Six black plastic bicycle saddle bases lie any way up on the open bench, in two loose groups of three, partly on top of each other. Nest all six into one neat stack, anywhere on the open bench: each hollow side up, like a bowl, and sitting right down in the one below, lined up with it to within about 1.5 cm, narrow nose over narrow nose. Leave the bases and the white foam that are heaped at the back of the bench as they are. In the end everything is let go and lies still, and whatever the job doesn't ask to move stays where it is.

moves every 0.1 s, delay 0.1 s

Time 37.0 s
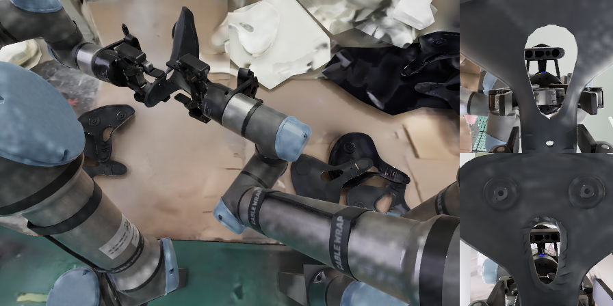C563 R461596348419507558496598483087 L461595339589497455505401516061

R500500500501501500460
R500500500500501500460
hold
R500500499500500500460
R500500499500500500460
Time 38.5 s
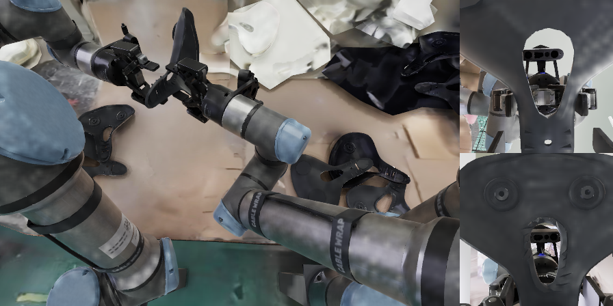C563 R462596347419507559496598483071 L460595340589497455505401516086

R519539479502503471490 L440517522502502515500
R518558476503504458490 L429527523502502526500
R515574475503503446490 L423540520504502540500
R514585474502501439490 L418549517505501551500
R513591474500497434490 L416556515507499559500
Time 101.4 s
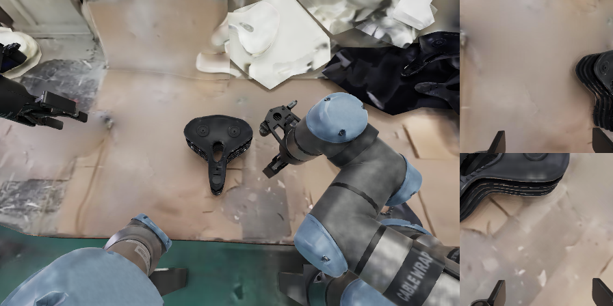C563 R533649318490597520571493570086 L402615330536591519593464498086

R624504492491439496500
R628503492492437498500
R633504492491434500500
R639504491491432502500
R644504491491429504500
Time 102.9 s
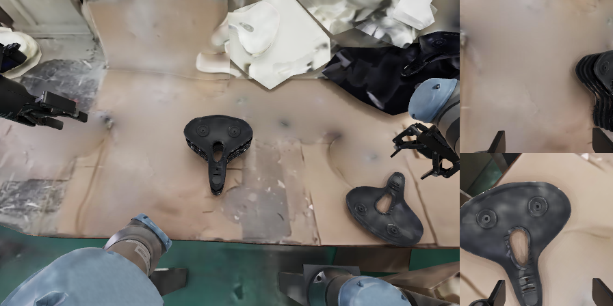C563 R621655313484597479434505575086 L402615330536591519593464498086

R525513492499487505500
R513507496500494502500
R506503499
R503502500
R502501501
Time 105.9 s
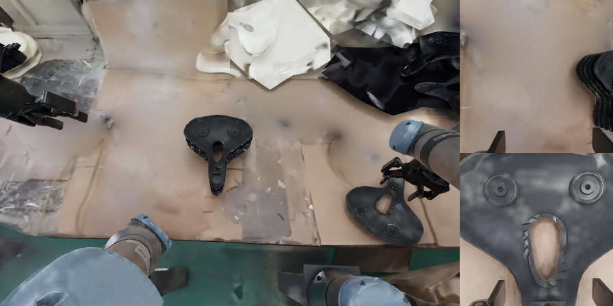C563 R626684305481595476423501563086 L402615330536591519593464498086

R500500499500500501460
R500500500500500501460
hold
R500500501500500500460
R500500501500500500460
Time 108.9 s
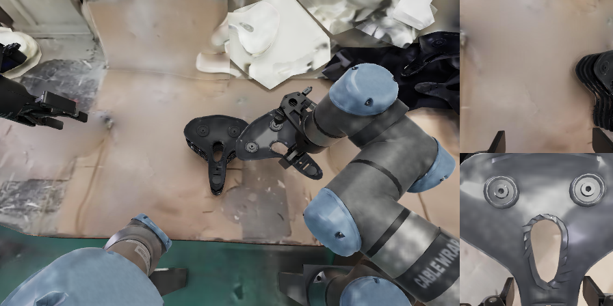C563 R535641320492598517577495564071 L402615330536591519593464498086

R354484511513575519490
R378487507512562517490
R402490503510549515490
R427492501508536512490
R452495499505523508490
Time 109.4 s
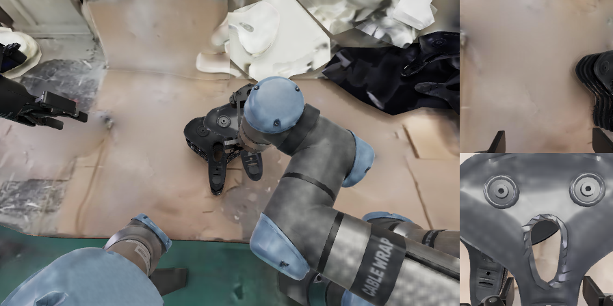C563 R505638324494595531599502513071 L402615330536591519593464498086

R473497499503513505490
R487498500502506503490
R494499500501503501490
R497499500
hold
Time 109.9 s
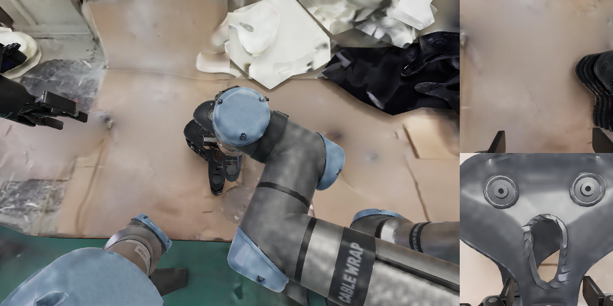C563 R496637323494593535600507498071 L402615330536591519593464498086

hold
hold
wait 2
R496506501
R490511501
R478524502
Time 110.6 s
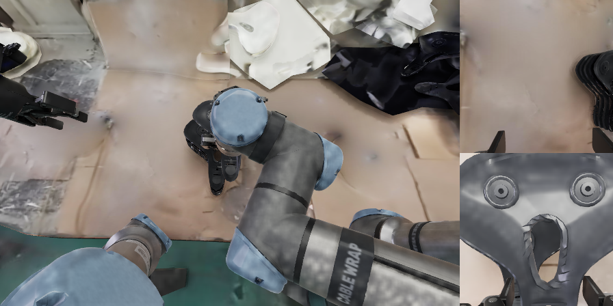C563 R495637324495593535600507497071 L402615330536591519593464498086

R468535503500499499490
R467544503
R469548504
R478545503
R486541503
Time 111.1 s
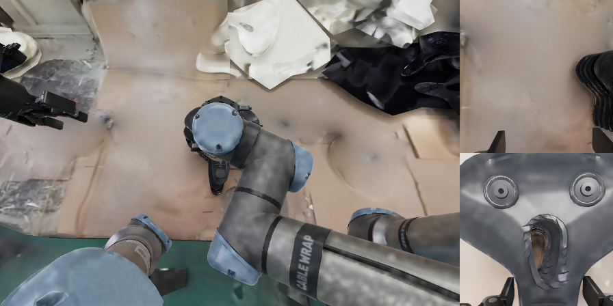C563 R487646325495593535600506498071 L402615330536591519593464498086

R492532502
R496524501
R498516501
R499510500
R500506500
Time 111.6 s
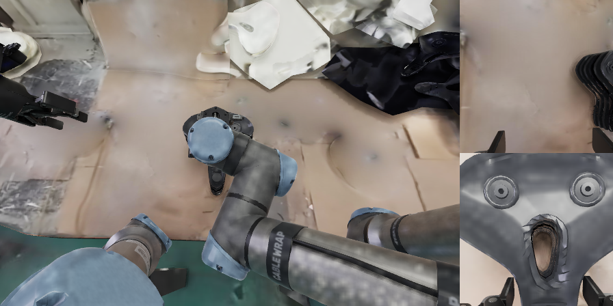C563 R484655325495593535600506498071 L402615330536591519593464498086

R500503500
R500502500
R501502500
hold
hold
hold
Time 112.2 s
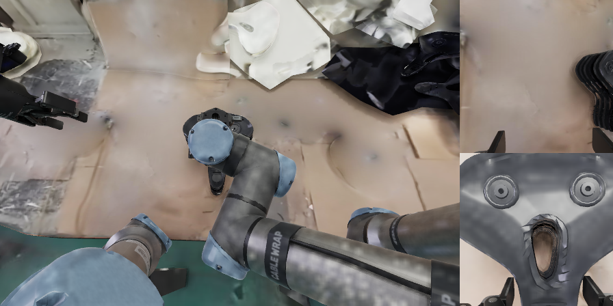C563 R484656325495593535600506498071 L402615330536591519593464498086

hold
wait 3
R500499499500500500515
R500499499500500500515
R500499499500500500515
R499499499500500500515
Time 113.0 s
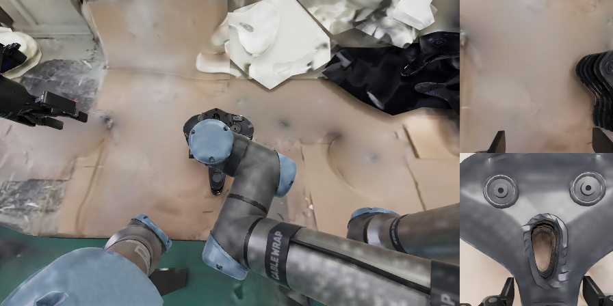C563 R485657325495593535600506498071 L402615330536591519593464498086

R500491497500500500515
R500484495
R504467490
R507452485
R524446487499500503500
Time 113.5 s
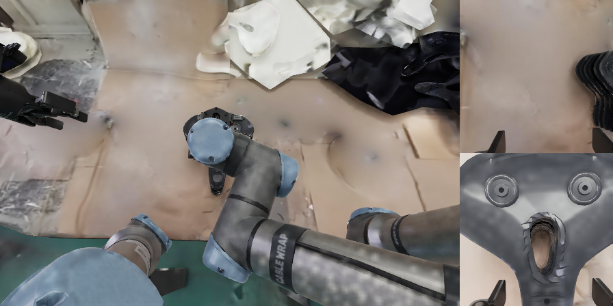C563 R485653324496594535600505498085 L402615330536591519593464498086

R540445490498500506500
R562448496496499509500
R579451502495499511500
R593454505494499513500
R600454507494499514500
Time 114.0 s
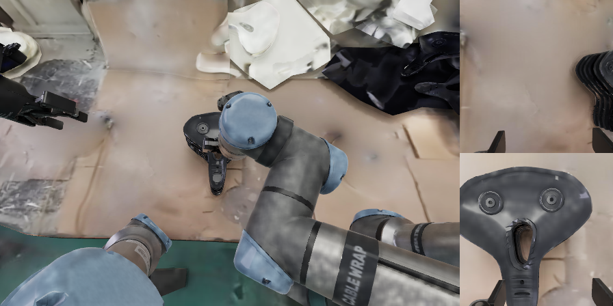C563 R499637321490594532599512498085 L402615330536591519593464498086

R604455508494499514500
R606454508494499514500
R606455508494499514500
R604454508494500514500
R588460507495500512500
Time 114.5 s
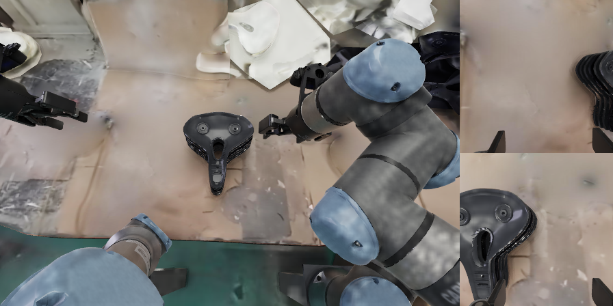C563 R530624324476594525597525497085 L402615330536591519593464498086

R573467506496500510500
R549477504497500507500
R530485503498500505500
R516492502
R508495502
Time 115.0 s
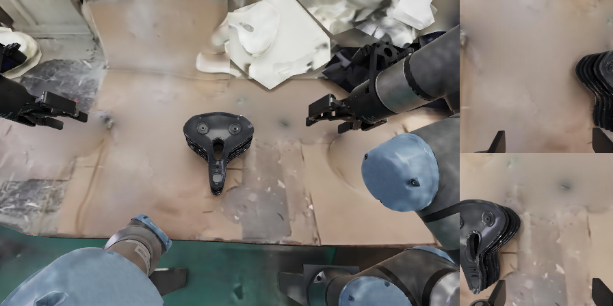C563 R550616325467592521594534496085 L402615330536591519593464498086

R503497501
R501498501
hold
hold
hold
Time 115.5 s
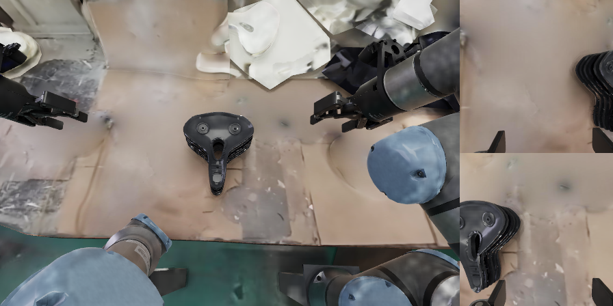C563 R551615325466592521593536496085 L402615330536591519593464498086

hold
hold
hold
hold
hold
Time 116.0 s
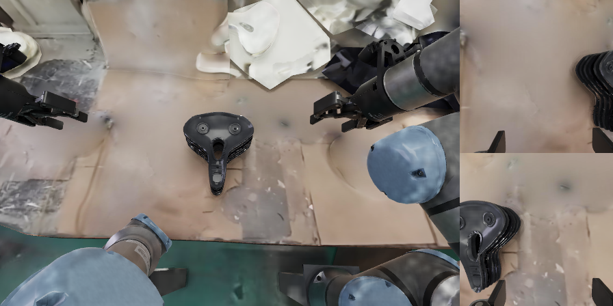C563 R551615325466592521593536496085 L402615330536591519593464498086

hold
hold
hold
hold
hold
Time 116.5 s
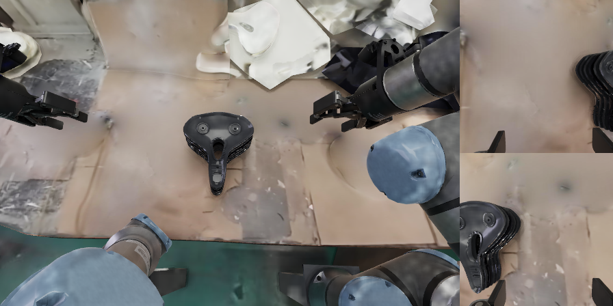C563 R551615325466592521593535496085 L402615330536591519593464498086

done
